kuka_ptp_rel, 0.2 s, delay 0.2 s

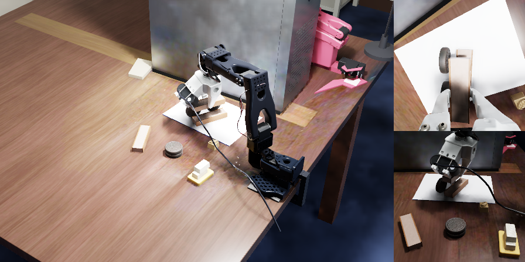R joints 19 13 -9 75 -2, 232 -102 64, 9 -15 -98, -88 45 -15, 24. Camera -382 822 833, 45 -65 -62, -82 -57 0

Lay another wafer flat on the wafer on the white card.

PTP_REL {A1 0.14, A2 0.71, A3 2.49, A4 -3.11, A5 0.04}
GRIP(20.2)
